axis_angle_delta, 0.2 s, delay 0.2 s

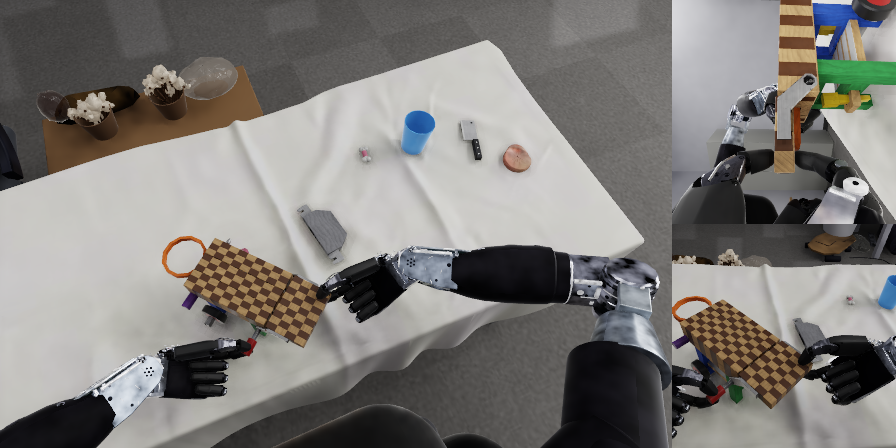R 314 -66 121, -2 100 -3, 2 -3 -100, 15, tips 27 23 142, 16 61 140, 2 26 75, -14 30 76, -32 34 79. L 288 60 98, -15 -99 -1, -1 1 -100, 13, tips -16 30 138, -5 67 134, 6 33 70, 22 35 69, 39 39 70. Camera 125 -7 764, 41 -18 -89, -39 -92 1

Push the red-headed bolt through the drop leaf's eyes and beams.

right position: 0.0 0.1 0.1; rotation: 0.20 -0.46 0.86 0.1; gripper: 0.0; thumb: 0.0 0.0 0.0; index: 0.0 0.0 0.0
left position: 0.7 -0.7 0.0; rotation: 0.50 0.44 -0.75 0.1; gripper: 0.0; thumb: 0.0 0.0 0.0; index: 0.0 0.0 0.0; ring: 0.0 0.0 0.0
